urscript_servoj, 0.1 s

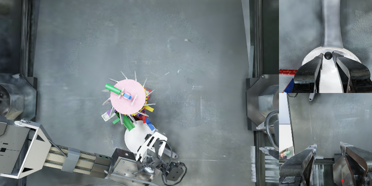R joints 25 -52 42 -1 72 30, -85 -293 244, -18 40 -90, 98 -2 -21, 42. L joints -20 41 -16 17 64 2, -128 -30 18, 23 -12 -97, -84 48 -26, 14. Camera -4 6 721, 6 0 -100, 0 -100 0
servoj([0.4362, -0.9029, 0.7307, -0.0094, 1.2594, 0.5232]) # right
rq_move(77) # right
servoj([-0.3489, 0.7069, -0.2816, 0.2889, 1.1244, 0.0281]) # left
rq_move(196) # left

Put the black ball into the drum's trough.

servoj([0.4439, -0.8870, 0.7289, -0.0113, 1.2572, 0.5309]) # right
rq_move(75) # right
servoj([-0.3516, 0.6864, -0.2806, 0.2915, 1.1366, 0.0276]) # left
rq_move(255) # left
